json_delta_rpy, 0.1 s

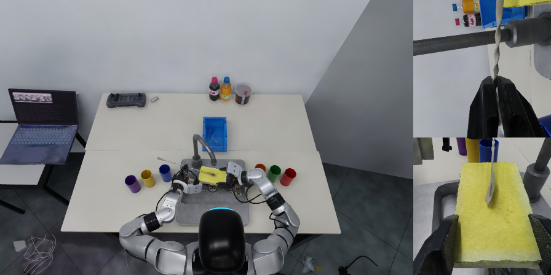R 330 -11 135, 17 90 -41, 98 -19 -1, 58. L 366 124 157, 93 -25 -26, -24 12 -96, 5. Camera -86 32 1086, 54 1 -84, 0 -100 -1

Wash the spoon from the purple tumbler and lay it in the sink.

{"right": {"position": {"x": -2.7, "y": -9.1, "z": -0.4}, "grip": 0.42}, "left": {"grip": 0.00}}
